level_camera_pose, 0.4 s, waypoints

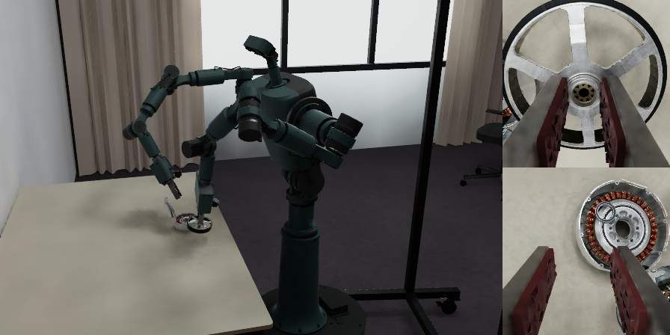R -269 744 1751, 47 86 -17, 1 -20 -98, 26. L -172 763 1592, -15 98 13, 16 15 -97, 15. Base. Camera 844, 0 34 94, 100 0 0
R433686688547586483501480402026 L457691648485598513516515403015 B500500500

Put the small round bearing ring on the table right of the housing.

R436687685535593492525482405026 L459692642482597514515517403000
